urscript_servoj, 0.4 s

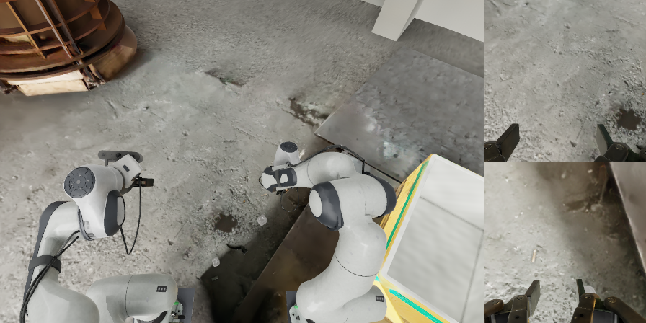R joints 1 24 12 -127 -6 149 72, 539 -178 172, -1 2 -100, -83 -56 0, 46. L joints 5 -65 6 -162 3 126 8, 352 368 535, 51 2 -86, 0 -100 -2, 87. Camera -111 -2 1353, 57 0 -82, 2 -100 2
servoj([0.0117, 0.4163, 0.2083, -2.2141, -0.1034, 2.6081, 1.2642]) # right
rq_move(122) # right
servoj([0.0866, -1.1398, 0.1056, -2.8232, 0.0504, 2.2039, 0.1400]) # left
rq_move(1) # left

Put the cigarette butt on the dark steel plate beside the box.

servoj([0.1418, 0.6587, 0.1199, -2.0024, -0.1218, 2.6511, 1.4971]) # right
rq_move(135) # right
